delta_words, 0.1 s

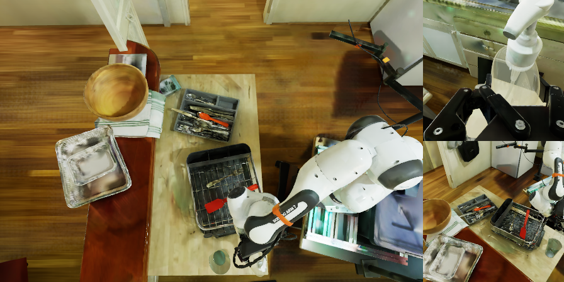R 182 1064 -186, 29 60 -75, -94 1 -35, 60. Camera 1239, 0 96 29, 100 0 0

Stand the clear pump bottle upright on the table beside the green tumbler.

R left 4 down 15 near 1 tipaway 0 close 40
